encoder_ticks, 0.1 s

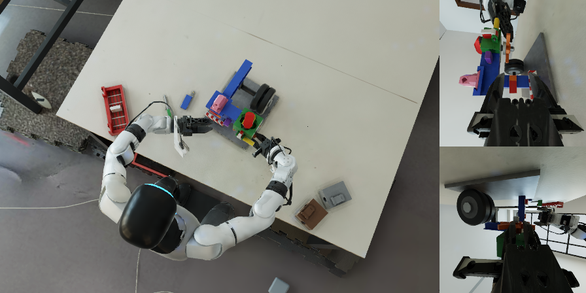R joints -62 -49 73 56 -112 11 -63, 386 -131 96, 36 80 -47, -91 42 1, 16. L joints -52 35 -54 52 40 -53 21, 363 18 88, 45 -89 -9, -17 2 -99, 48. Camera 27 -169 1398, 21 9 -97, 41 -91 0
1339,1495,2880,2683,768,2169,1333,16,1455,2446,1432,2636,2508,1448,2292,48

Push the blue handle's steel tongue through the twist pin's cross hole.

1345,1480,2880,2660,770,2166,1352,15,1455,2446,1432,2636,2508,1448,2292,49
